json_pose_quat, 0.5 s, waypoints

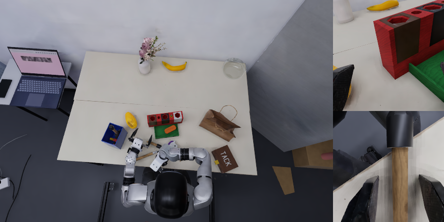R 154 62 14, -29 18 -94, 55 83 -2, 39. L 310 165 91, 94 -30 -16, -32 -94 -10, 86. Camera 66 27 1124, 35 2 -93, 8 -100 1
{"right": {"position": [0.154, 0.062, 0.014], "rotation": [0.168, -0.284, -0.943, -0.042], "gripper": 0.039}, "left": {"position": [0.310, 0.165, 0.091], "rotation": [0.067, 0.745, -0.158, 0.645], "gripper": 0.086}}

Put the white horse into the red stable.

{"right": {"position": [0.153, 0.062, 0.014], "rotation": [0.168, -0.282, -0.944, -0.043], "gripper": 0.000}, "left": {"rotation": [0.067, 0.746, -0.158, 0.644]}}
